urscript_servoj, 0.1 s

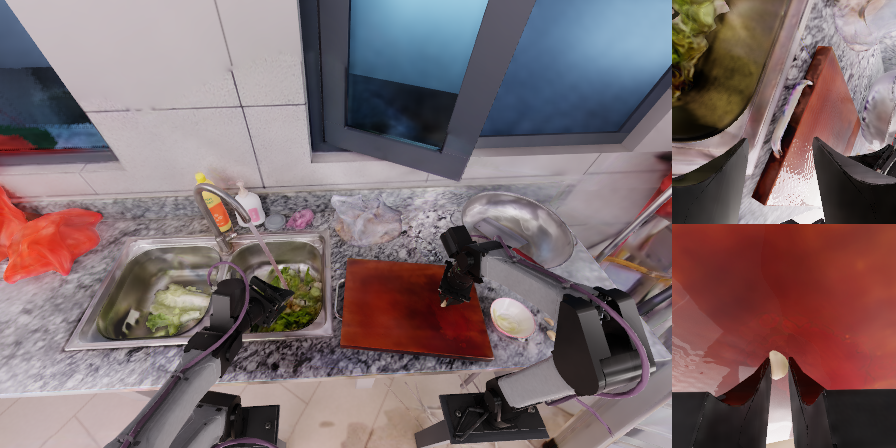R joints 10 88 56 -48 8 39, 265 -263 58, 21 -10 -97, -50 -87 -2, 12. L joints -11 52 22 -4 12 -64, 266 190 108, 75 -36 -55, 34 -50 80, 49. Camera -88 65 802, 66 -3 -75, -5 -100 -1
servoj([0.1799, 1.5322, 0.9828, -0.8316, 0.1351, 0.6867]) # right
rq_move(219) # right
servoj([-0.1947, 0.9078, 0.3782, -0.0644, 0.2114, -1.1235]) # left
rq_move(112) # left

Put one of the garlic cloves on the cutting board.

servoj([0.1918, 1.5231, 0.9420, -0.8127, 0.1543, 0.7051]) # right
rq_move(255) # right
rq_move(109) # left
